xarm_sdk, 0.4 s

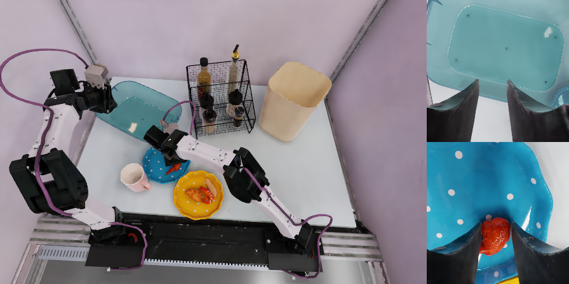R 293 142 26, 44 11 -89, 27 -96 1, 32. L 431 386 207, 78 -20 -59, -24 -97 1, 30. Camera -114 -8 864, 51 0 -86, 4 -100 2
right.set_servo_cartesian([292.6, 141.9, 26.3, 179.1, -27.0, 16.3])
right.set_gripper_position(322)
left.set_servo_cartesian([431.1, 385.7, 206.5, 179.4, -54.0, -13.6])
left.set_gripper_position(301)

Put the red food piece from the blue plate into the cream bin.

right.set_servo_cartesian([294.6, 132.2, 72.0, 179.0, -26.3, 16.3])
right.set_gripper_position(0)
left.set_servo_cartesian([431.2, 385.5, 206.3, 179.3, -54.0, -13.5])
left.set_gripper_position(292)
